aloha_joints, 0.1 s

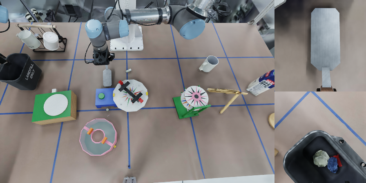R joints 71 -109 121 -84 131 72, 368 -652 216, 0 0 -100, -72 -70 0, 55. L joints -18 -157 -73 -83 -109 -78, 297 -143 91, -14 1 -99, 2 -100 -1, 21. Camera 852 -1 823, -41 6 -91, 6 100 4
[-0.318, -2.732, -1.278, -1.449, -1.910, -1.368, 0.24, 1.236, -1.897, 2.116, -1.471, 2.286, 1.255, 0.63]

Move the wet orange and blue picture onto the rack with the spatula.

[-0.320, -2.728, -1.293, -1.438, -1.910, -1.361, 0.00, 1.236, -1.897, 2.116, -1.471, 2.286, 1.255, 0.64]
